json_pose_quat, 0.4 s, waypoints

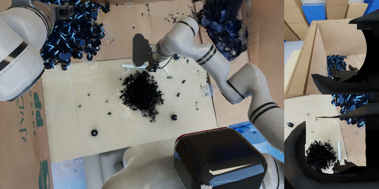R 347 -81 43, -1 0 -100, 99 -17 -1, 27. L 427 223 372, 56 -9 -82, -14 -99 1, 62. Camera 178 178 857, 6 -25 -97, -16 -96 24
{"right": {"position": [0.347, -0.081, 0.043], "rotation": [0.003, -0.764, -0.645, 0.002], "gripper": 0.027}, "left": {"position": [0.427, 0.223, 0.372], "rotation": [0.027, 0.952, -0.065, 0.299], "gripper": 0.062}}

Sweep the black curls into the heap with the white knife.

{"right": {"position": [0.349, -0.083, 0.011], "rotation": [0.001, -0.768, -0.640, 0.002], "gripper": 0.026}}
